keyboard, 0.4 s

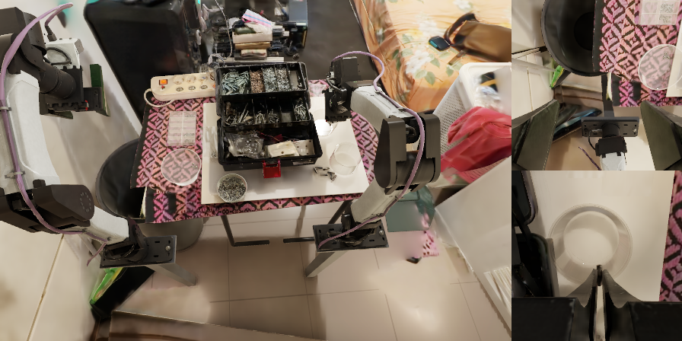R 241 769 583, -1 86 51, 100 -1 4, 5. L -405 549 441, -2 89 46, 100 -1 6, 87. Camera 836, 0 89 46, 100 1 0

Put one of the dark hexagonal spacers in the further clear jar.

R> a1 f23 w7 x5
